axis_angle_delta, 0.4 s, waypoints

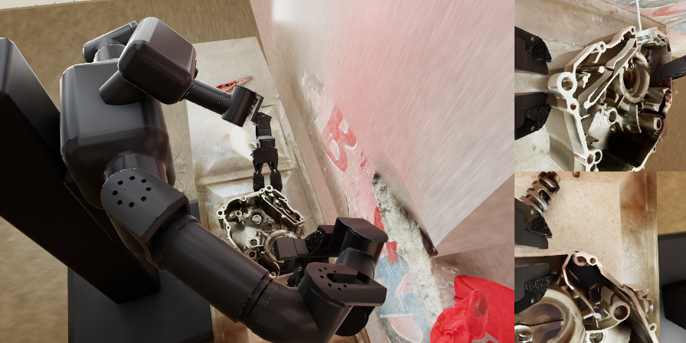R 280 -258 77, -37 5 -93, 15 99 0, 18. L 317 25 55, -15 -73 -67, -98 19 1, 21. Camera 96 -525 1048, 18 54 -82, 95 -32 0

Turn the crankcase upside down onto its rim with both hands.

right position: -2.8 1.8 3.3; rotation: 0.40 -0.87 -0.29 26.2; gripper: 0.0
left position: 0.4 0.6 10.8; rotation: 0.39 -0.87 -0.30 26.2; gripper: 0.0
